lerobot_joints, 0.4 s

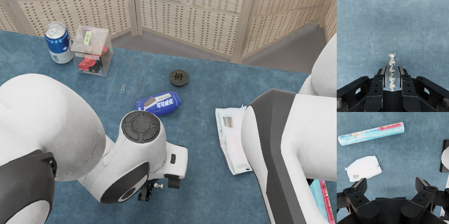R joints 0 -41 1 -154 1 113 46, 329 -242 319, 0 0 -100, -100 -1 0, 85. L joints -29 14 -3 -156 5 170 8, 331 34 20, 0 0 -100, -100 -1 0, 21. Camera 20 -55 1023, 45 6 -89, 13 -99 0
{"right_j1.pos": 0.5, "right_j2.pos": -41.4, "right_j3.pos": 1.0, "right_j4.pos": -153.8, "right_j5.pos": 0.6, "right_j6.pos": 112.6, "right_j7.pos": 45.6, "right_grip.pos": 100, "left_j1.pos": -28.9, "left_j2.pos": 13.9, "left_j3.pos": -3.3, "left_j4.pos": -155.6, "left_j5.pos": 4.9, "left_j6.pos": 169.5, "left_j7.pos": 7.8, "left_grip.pos": 25}

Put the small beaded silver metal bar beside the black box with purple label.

{"right_j1.pos": 0.5, "right_j2.pos": -41.4, "right_j3.pos": 1.0, "right_j4.pos": -153.8, "right_j5.pos": 0.6, "right_j6.pos": 112.6, "right_j7.pos": 45.6, "right_grip.pos": 100, "left_j1.pos": -27.5, "left_j2.pos": 8.1, "left_j3.pos": -5.0, "left_j4.pos": -156.8, "left_j5.pos": 2.9, "left_j6.pos": 164.9, "left_j7.pos": 9.5, "left_grip.pos": 76}
